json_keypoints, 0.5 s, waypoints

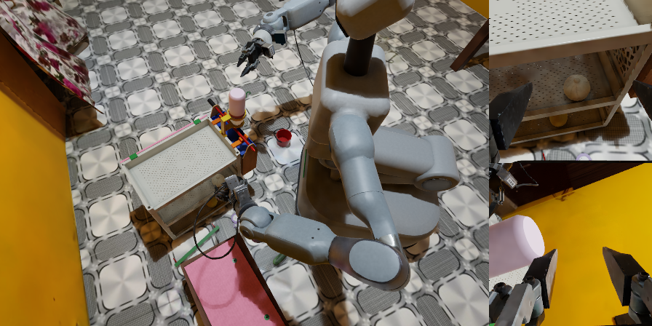R 364 -77 664, 28 96 1, 28 -9 96, 43. L 365 250 398, 50 -67 -56, -80 -60 0, 87. Camera 208 707 1366, 9 -49 -87, -98 -18 0
{"right": {"points": [330.2, -192.1, 663.1, 354.9, -74.1, 633.7, 372.5, -79.6, 693.9]}, "left": {"points": [306.0, 329.9, 465.2, 322.7, 218.2, 398.2, 408.3, 282.1, 398.2]}}

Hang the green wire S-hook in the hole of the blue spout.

{"right": {"points": [455.6, -317.7, 502.2, 517.1, -239.9, 427.8, 546.6, -235.6, 482.9]}, "left": {"points": [305.9, 330.2, 465.3, 322.1, 218.1, 398.4, 408.7, 282.6, 398.2]}}
